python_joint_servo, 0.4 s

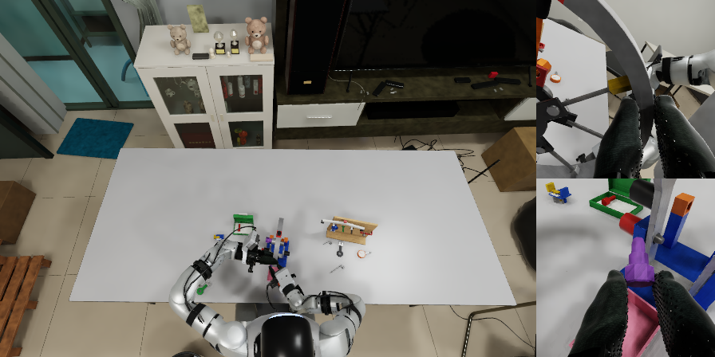R joints -27 -39 89 -19 49 -6 -55, 254 13 59, 82 48 -32, 51 -86 3, 18. L joints -72 68 -79 -5 -101 15 -61, 234 12 272, -19 -98 -1, -86 16 49, 10. Camera 28 42 1169, 49 -1 -87, -1 -100 0
right.servo_j([-0.467, -0.674, 1.549, -0.337, 0.854, -0.108, -0.964])
right.gripper.move(0.018)
left.servo_j([-1.251, 1.189, -1.383, -0.084, -1.763, 0.267, -1.056])
left.gripper.move(0.010)

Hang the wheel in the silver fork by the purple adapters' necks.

right.servo_j([-0.617, -1.297, 1.589, -0.619, 0.876, -0.215, -0.491])
right.gripper.move(0.000)
left.gripper.move(0.000)
